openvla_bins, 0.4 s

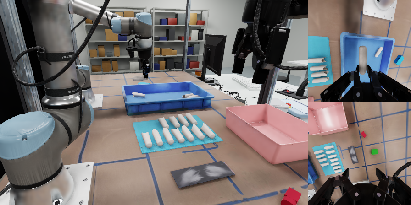R 203 -51 393, -8 92 37, 1 37 -93, 87. L -51 -159 1034, -1 81 58, -29 -56 78, 28. Camera 448, 1 -93 -37

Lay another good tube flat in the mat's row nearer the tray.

128 128 128 128 128 128 254 141 158 107 118 78 93 0
